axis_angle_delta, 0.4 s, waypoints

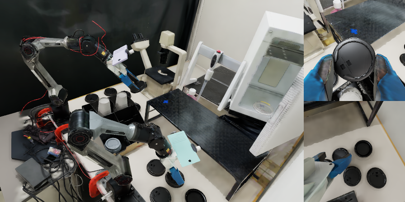R 223 -388 58, 51 -24 -83, -43 -90 0, 95. L 303 27 256, 61 -50 -62, -61 -79 3, 77. Camera -299 -654 847, 59 54 -60, 74 -67 12

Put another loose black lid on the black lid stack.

right position: 0.0 0.0 0.0; rotation: 0.83 0.23 -0.51 0.1; gripper: 9.6
left position: -6.2 -9.9 -7.7; rotation: 0.54 0.50 -0.68 20.4; gripper: 7.1
